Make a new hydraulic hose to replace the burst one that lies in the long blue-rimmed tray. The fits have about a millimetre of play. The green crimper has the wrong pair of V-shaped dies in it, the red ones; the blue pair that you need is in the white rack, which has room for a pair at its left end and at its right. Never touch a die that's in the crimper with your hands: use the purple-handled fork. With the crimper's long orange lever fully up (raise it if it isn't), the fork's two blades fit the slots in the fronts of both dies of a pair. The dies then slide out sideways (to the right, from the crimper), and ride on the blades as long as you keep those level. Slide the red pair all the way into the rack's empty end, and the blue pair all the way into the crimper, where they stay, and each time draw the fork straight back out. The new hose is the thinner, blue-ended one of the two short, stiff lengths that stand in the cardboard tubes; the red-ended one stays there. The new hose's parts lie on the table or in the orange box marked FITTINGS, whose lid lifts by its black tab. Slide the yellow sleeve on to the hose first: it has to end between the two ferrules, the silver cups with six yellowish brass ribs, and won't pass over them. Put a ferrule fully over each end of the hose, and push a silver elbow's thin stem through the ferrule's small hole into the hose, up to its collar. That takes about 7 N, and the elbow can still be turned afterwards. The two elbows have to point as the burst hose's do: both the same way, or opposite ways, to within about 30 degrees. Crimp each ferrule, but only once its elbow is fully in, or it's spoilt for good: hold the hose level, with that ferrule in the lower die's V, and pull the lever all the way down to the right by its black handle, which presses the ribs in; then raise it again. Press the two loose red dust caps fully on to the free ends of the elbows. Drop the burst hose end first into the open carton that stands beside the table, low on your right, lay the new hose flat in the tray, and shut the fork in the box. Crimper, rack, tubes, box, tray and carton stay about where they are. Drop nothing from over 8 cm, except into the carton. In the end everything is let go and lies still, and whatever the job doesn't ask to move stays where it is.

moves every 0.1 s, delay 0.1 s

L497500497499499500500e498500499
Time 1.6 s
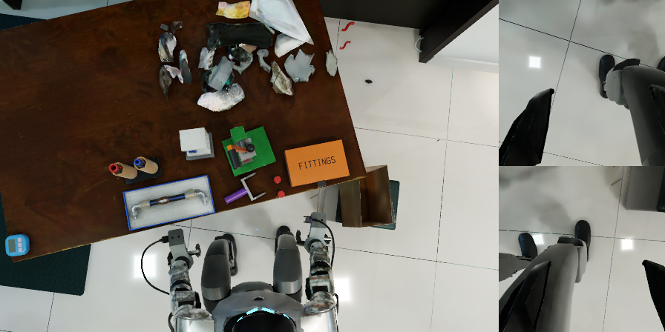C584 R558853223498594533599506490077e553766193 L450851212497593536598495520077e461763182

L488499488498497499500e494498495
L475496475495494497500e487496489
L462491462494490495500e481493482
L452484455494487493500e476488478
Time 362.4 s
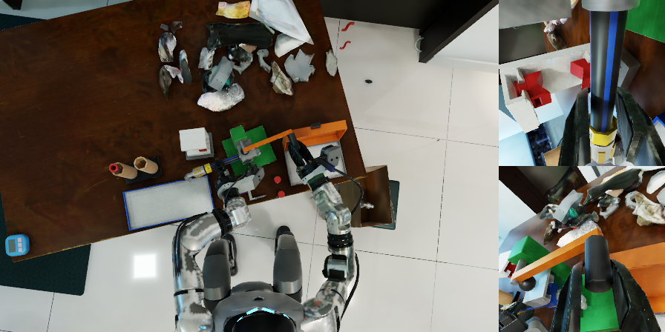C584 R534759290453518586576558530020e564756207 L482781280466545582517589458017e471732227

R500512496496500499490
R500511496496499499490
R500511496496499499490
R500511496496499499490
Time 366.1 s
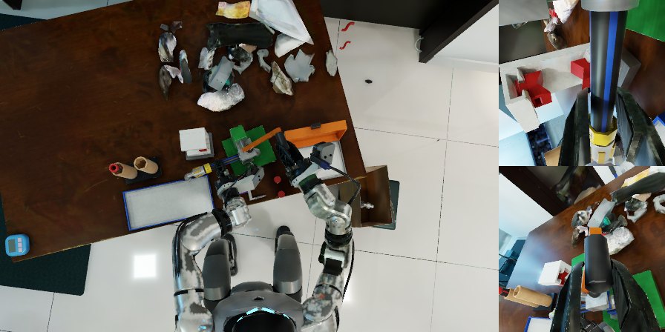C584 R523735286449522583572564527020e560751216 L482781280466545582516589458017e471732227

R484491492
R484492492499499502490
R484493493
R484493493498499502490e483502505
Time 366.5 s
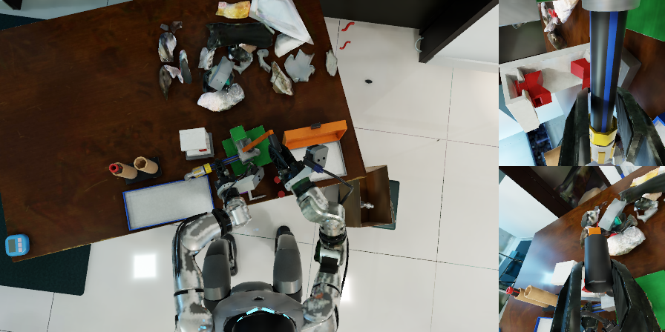C584 R518732284449521583571565527020e557751218 L482781280466545582516589458017e471732227

R484494493e482502505
R486496493498499501490
R487499494499500500490
R485499494
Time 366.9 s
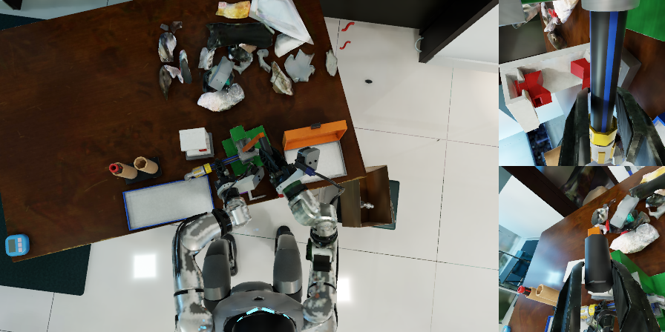C584 R512729282447520583569567527020e551752219 L482781280466545582516589458017e471732227

R484499493499500501490
R484499493
R485499494498500501490
R485500494e484502500
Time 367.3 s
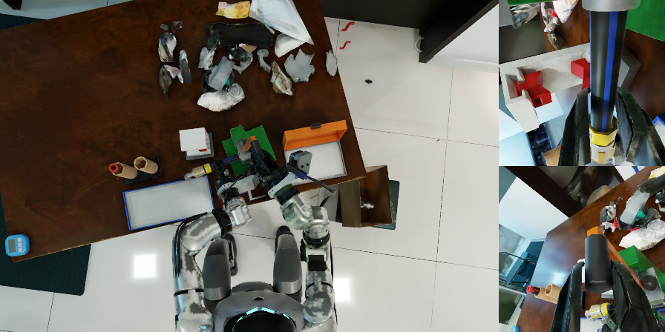C584 R507728279447519583567569527020e547752219 L482781280466545582516589458017e471732227

R489501495e486502500
R491502496
R492503496
R490503496499500500490
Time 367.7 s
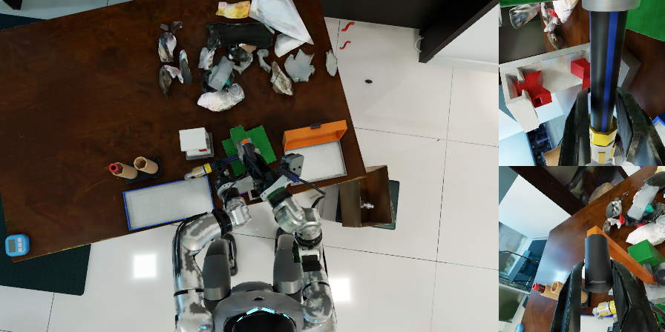C584 R503728278446520582566570527020e543753219 L482781280466545582516589458017e471732227

R491503496
R492504496
R492504497
R493504497
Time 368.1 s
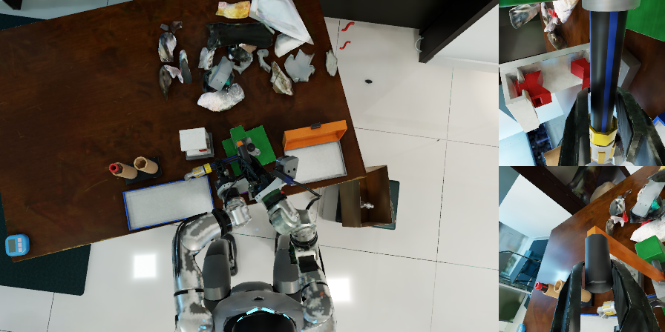C584 R500728277446519582566571526020e541753218 L482781280466545582516589458017e471732227

R493504497
R494504497
R495504498
R495504498
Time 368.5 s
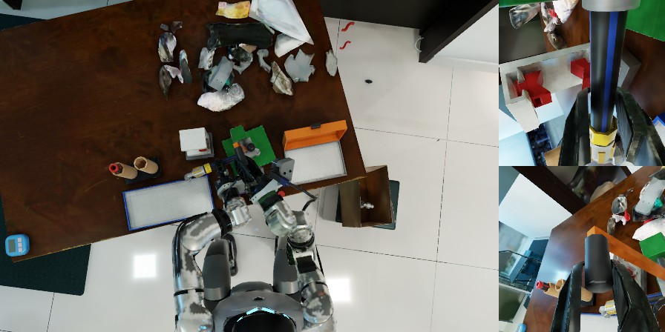C584 R498728276446519582566570527020e539754218 L482781280466545582516589458017e471732227

R495504498499500500490
R496504498
R496503498
R496503498
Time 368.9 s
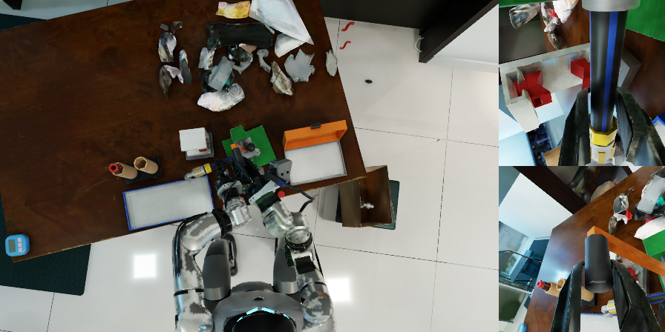C584 R497728275446519582566571527020e538754217 L482781280466545582516589458017e471732227

R496504498
R496503498
R496503498499500501490
R496503498
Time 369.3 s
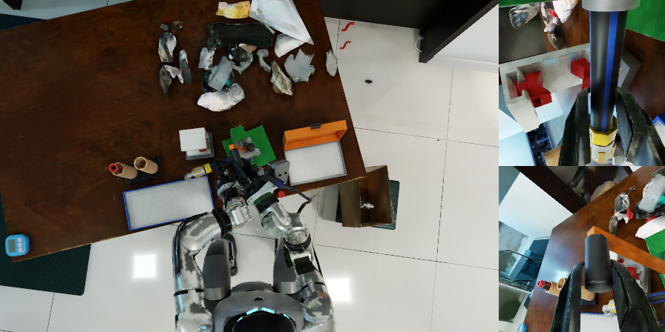C584 R496729275446519582566571526020e538754217 L482781280466545582516589458017e471732227

R496503498
R496503498
R497503499
R498503499
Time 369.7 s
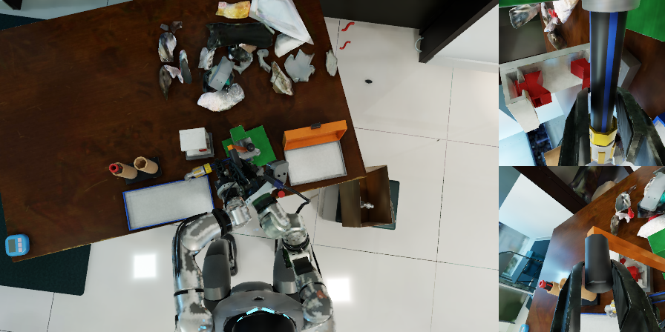C584 R495729275446519582565571526020e537754217 L482781280466545582516589458017e471732227

R498503499
R498503499
R498503499
R498503499
R498503499
R498503499
R498503499
R498503499
R498503499
R498503499
R498503499
R498503499
R498503499 L502497495500503500490
R498503499 L504493490500506501490
R498503499 L506492486500507501490
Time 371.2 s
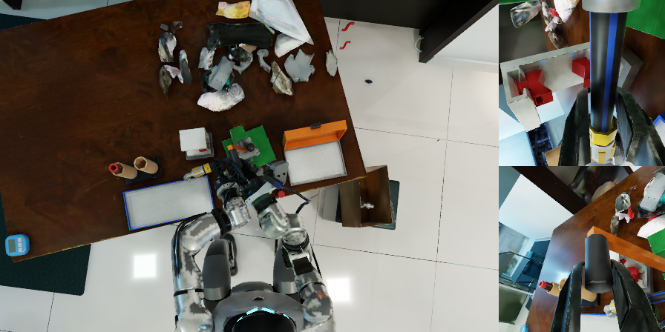C584 R495729275446519582565571526020e537754217 L481780279467544583514590458017e470731227

R498503499 L507495489499506500490
R498503499 L504498493499504499490
R498503499 L502500495499503499490
R498503499 L502499496500503499490
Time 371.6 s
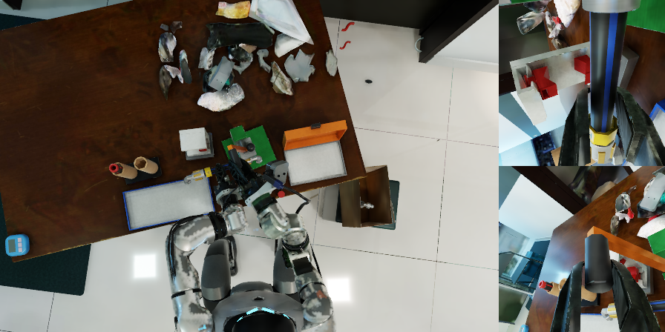C584 R495729275446519582565571526020e537754217 L483779276472545585512589456017e467730227

R498503499 L502500496500504500490
R498503499 L502500496501504500490
R498503499 L502500497501504500490
R498503499 L502500497501503499490
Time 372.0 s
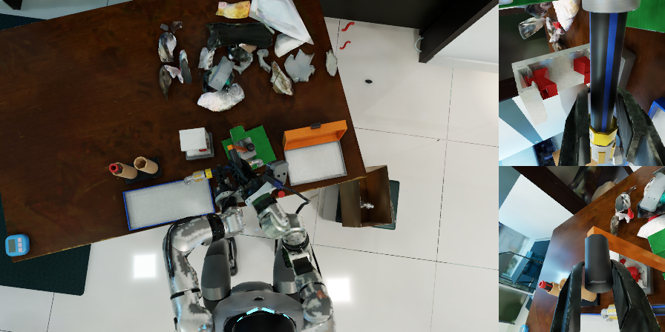C584 R495729275446519582565571526020e537754217 L484778275476545586510589456017e465730226

R498503499 L501501496500503500490
R498503499 L501501496500503500490
R498503499 L501501496500504500490
R498503499 L501500496500504500490
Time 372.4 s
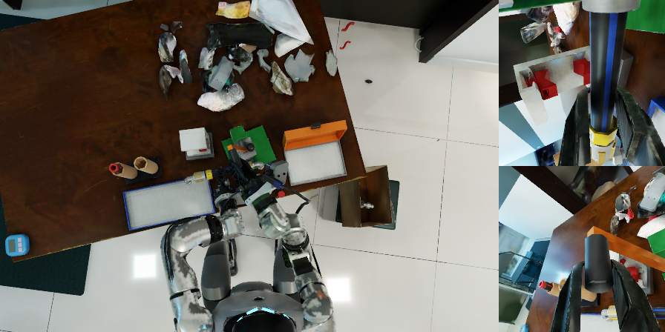C584 R495729275446519582565571526020e537754217 L484778274479545587508589456017e464729226

R498503499 L502501496500504499490
R498503499 L502501497
R498503499
R498503499
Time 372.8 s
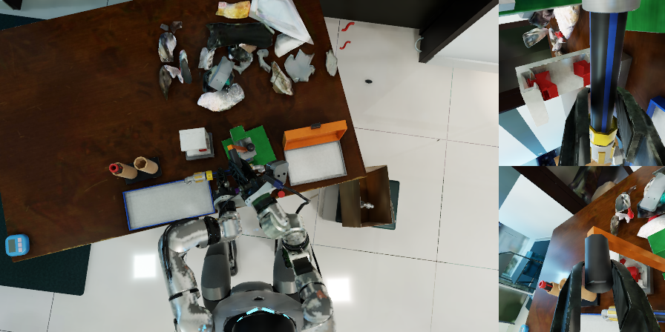C584 R495729275446519582565571526020e537754217 L484778273482545587507589455017e463729226

R497503498
R497503498
R498503499
R498503499
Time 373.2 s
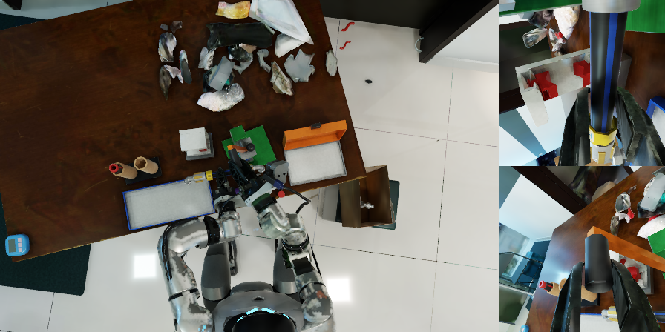C584 R495729275447519582565572526020e537754217 L484779273482545587507589455017e463729226

R498503499
R498502499
R498503499
R498503499
R498503499
R498503499
R498503499 L501500500e501500500
R499502499 L503500501500501499490e501499501
R499502499 L506500502499502498490e501497501
R499502499 L510500503498505498490e501495502
R499503499 L514499503497507497490e501493502
R499502499 L517498503496509496490e501491503
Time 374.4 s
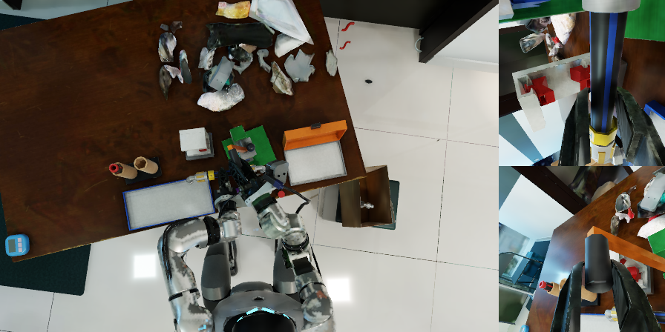C584 R495729275447519582565572526020e537754217 L487779273487548587508588453017e463728226

R499502499 L520498503495510496490e501489503
R498502499 L523498502494512496490e502487503
R498502499 L526499500493514496490e502486503
R499503499 L528499496492517496490e501485502
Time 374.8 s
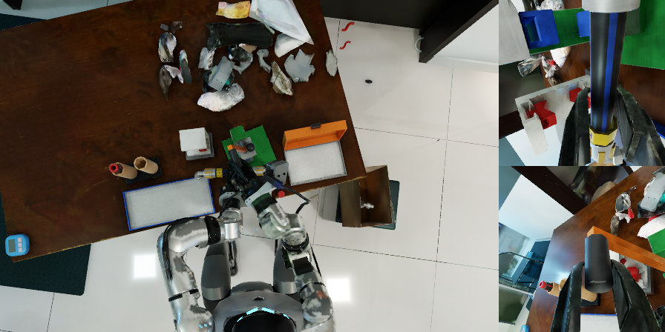C584 R495729275447519582565572526020e537754217 L495779274501555584506583445017e464724227

R499502499 L529500493491518498490e501485502
R499502499 L529500490490520499490e502484502
R499502499 L528500486489521501490e502483501
R498502499 L526501482488523503490e502482501
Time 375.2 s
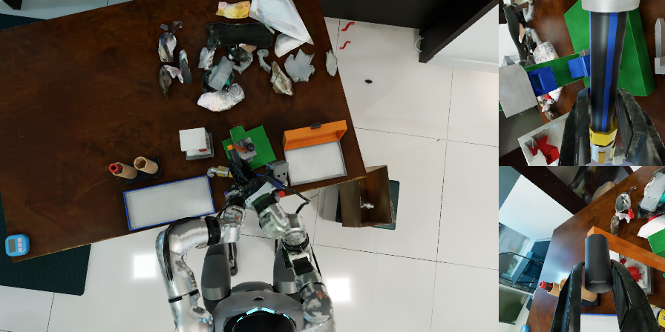C584 R495729275447519582565572526020e537755217 L503779271518563575496577436017e464719228

R499503499 L523502477487523506490e502483500
R499502499 L518502474487524509490e502483500
R499502499 L512503471486524511490e501483499
R499502499 L505503470487524513490e501482498
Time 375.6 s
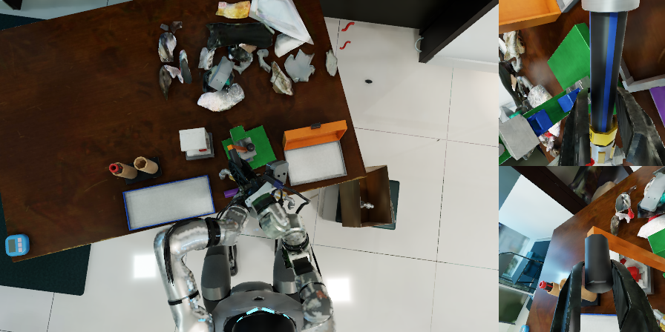C584 R495729275447519582565572526020e537755217 L512779261533578554468563429017e465712228

R498502499 L499504469487523516490e502483498
R498503499 L492504469488522518490e502483498
R499502499 L486504470489521520490e502484497
R499502499 L479502473490520521490e501485497
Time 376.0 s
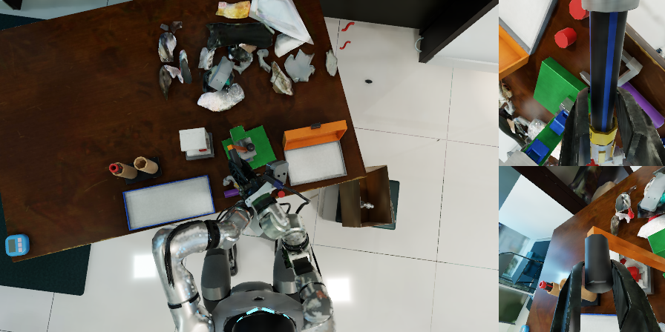C584 R495729275447519582565572526020e537755217 L510780250529590532438543435017e465706227

R499502499 L475501475491518522490e501486496
R499502499 L472499479492516522490e500487496
R499502499 L471499482493514521490e501488496
R499502499 L470497486494512520490e501489496
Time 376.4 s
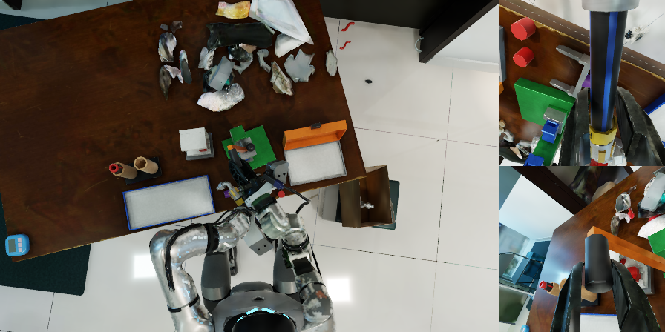C584 R495729275447519582565572526020e537755217 L502779242511598519417519448017e465701226

R499502500 L471496488495510519490e501490497
R499502500 L473496491496508517490e500492497
L477496493497506514490e500494498
L481496496498504511490e500495498
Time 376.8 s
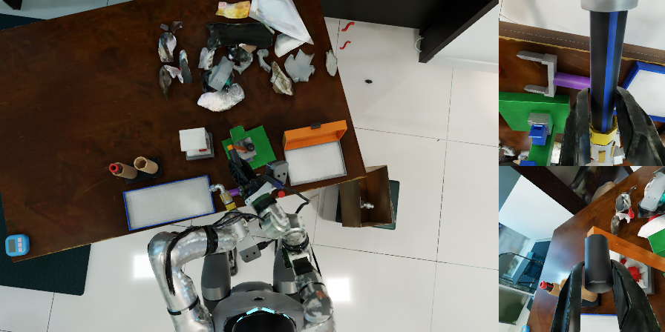C584 R495729275447519582565572526020e537755217 L494778239496599515410502457017e466699225

L487498498499502508490e500497499
L491499499499500505490e501499500
L494500500
L496500499
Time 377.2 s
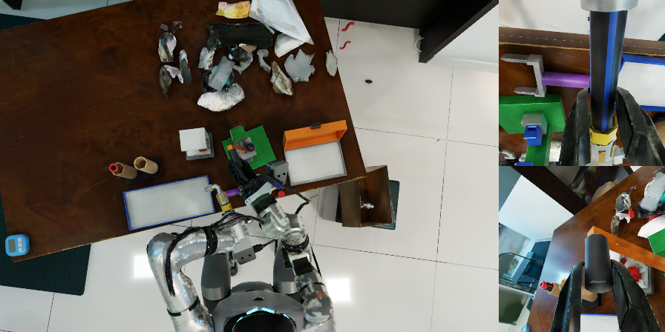C584 R495729275447519582565572525020e537755217 L491777238490598514408496461017e466698224

L496500500
L496500500
L496500500
L496500500
L496500500
L496500500
L496500500
L496500500
L496500500
L496500500
L497500500
hold
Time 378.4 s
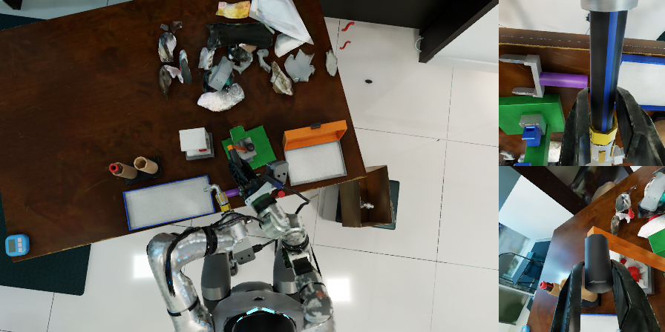C584 R495729275447519582565572525020e537755217 L491777238488598514408495461017e466697224

hold
L500501501500500500490e500500500
L501501501501502500490e500501501
L502502502501506500490e500502501
L504503503501510501490e501504502
L505505504501514501490e501506503
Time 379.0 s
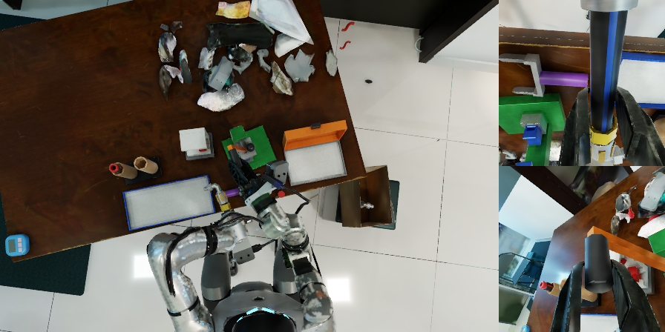C584 R495729275447519582565572525020e537755217 L491777239488598515407495464017e466698225

L505506505501517502490e501507503
L506506505502520503490e501508504
L506507506503522504490e502510504
L506507508504524505490e502510504
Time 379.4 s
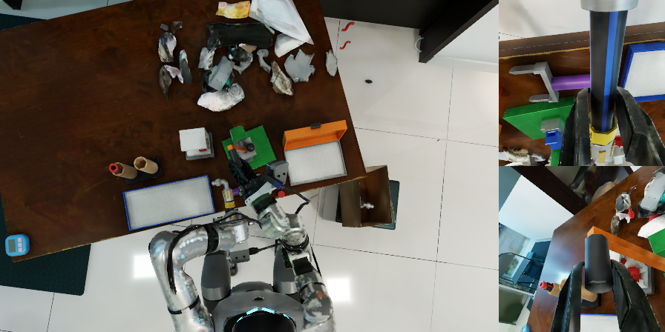C584 R495729275447519582565572525020e537755217 L492779240489598519402492484017e466700226

L504507510505526506490e502511504
L503507511505528507490e501511504
L501508512506529509490e501512504
L500508514507529511490e502513504
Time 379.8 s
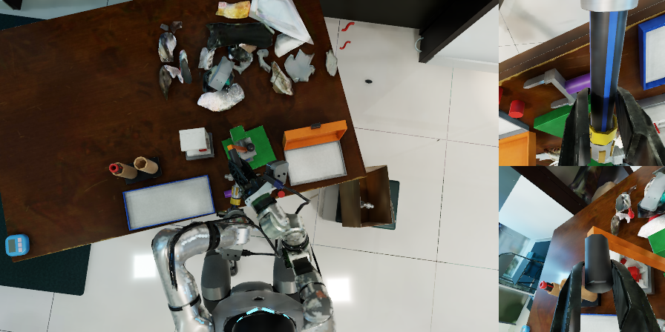C584 R495729275447519582565572525020e537755217 L493782243489596527402485514017e467704227

L498507516509529513490e502513504
L497505518510529514490e502513503
L496504520511529515490e501513503
L495503523512528516490e501513502
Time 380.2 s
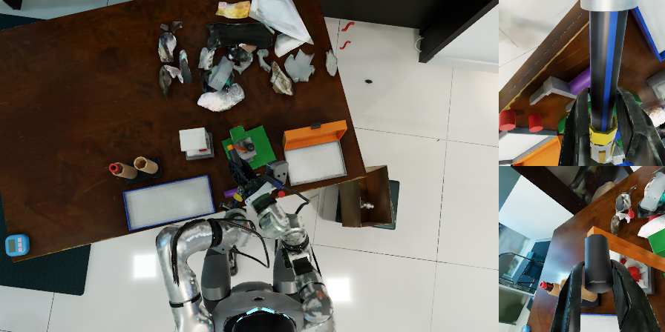C584 R495729275447519582565572525020e537755217 L492784249487591540416468544017e468708228

L495501525513527517490e502514502
L495499526514526517490e502513502
L496497527515524517490e501513501
L497494527516523517490e502513501
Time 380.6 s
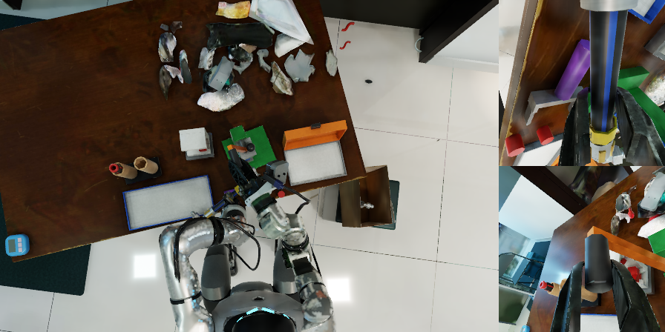C584 R495729275447519582565572525020e537755217 L490785258486579559445444562017e468714229

L499492527516521517490e502512501
L500490526516519516490e502511500
L500489524516517515490e502511500
L501488522515515514490e501510500
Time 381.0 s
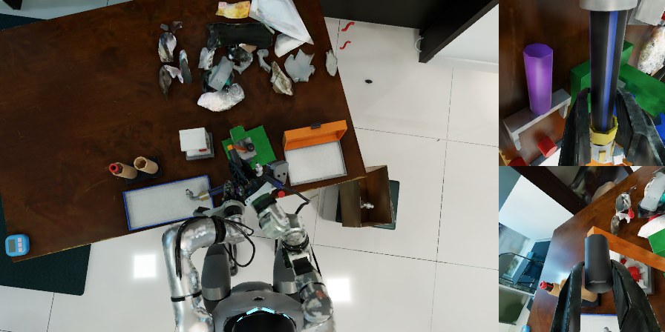C584 R495729275447519582565572525020e537755217 L490783266488565575472425560017e469718229

L503488519514513512490e501509500
L503488516513510510490e501507500
L502489513511508508490e501506500
L502491510508506506490e501504500
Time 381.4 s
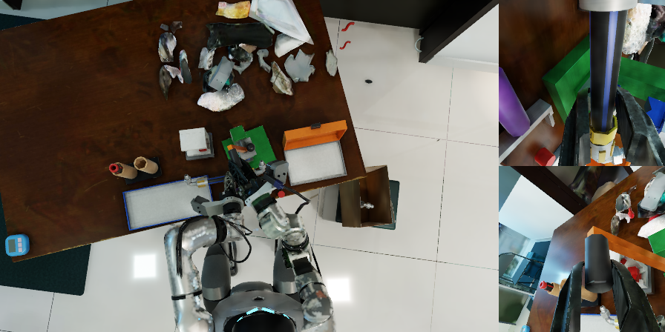C584 R495729275447519582565572525020e537755217 L490780271491554584487416553017e469720229

L502494507506505504490e500503500
L502496504504503502490e501502500
L501498502503501501490
L500498502
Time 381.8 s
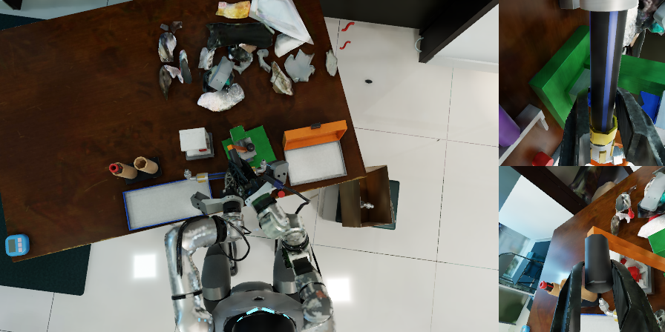C584 R495729275447519582565572525020e537755217 L491779273493549587493413548017e469721229

hold
hold
hold
L498499503500498501490
L497499505500496500490
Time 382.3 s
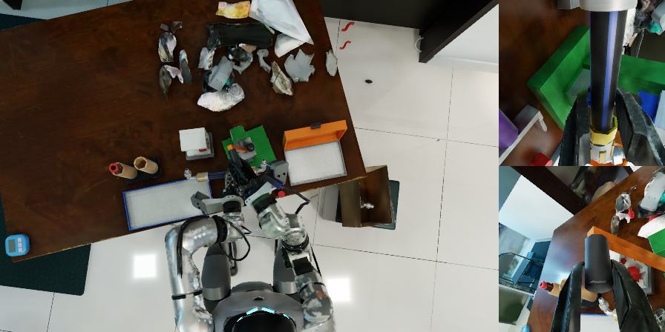C584 R495729275447519582565572525020e537755217 L490778273492548587493412548017e470721229

L496499507499494500490
L496498507499494499490
L496498508499493500490
L496497508500493499490
